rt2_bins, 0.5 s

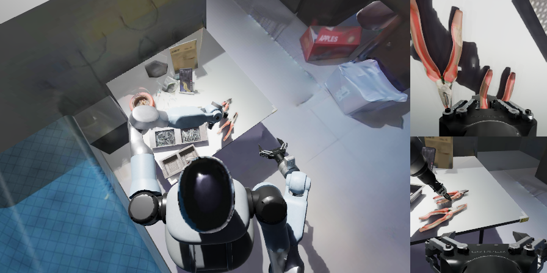R 308 -337 150, 81 19 -56, 26 -97 4, 104. L 548 -137 17, 40 -29 -87, 57 82 -1, 15. Camera -2 -2 1281, 30 -1 -95, -6 -100 -1

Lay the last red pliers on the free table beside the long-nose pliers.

0 128 128 128 128 128 128 0 128 128 128 128 126 127 177
